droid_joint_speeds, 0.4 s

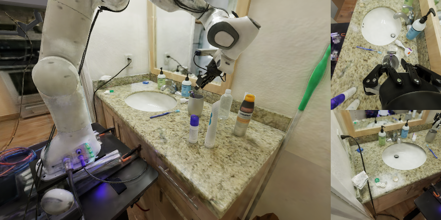R joints -14 25 -23 -97 38 98 45, 561 -211 160, 6 56 -83, 100 -9 1, 45. Camera -101 -568 383, 66 60 -45, 68 -74 1

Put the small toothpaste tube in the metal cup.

[0.35, -0.23, 0.08, -0.26, -0.38, 0.48, -0.06, 0.51]
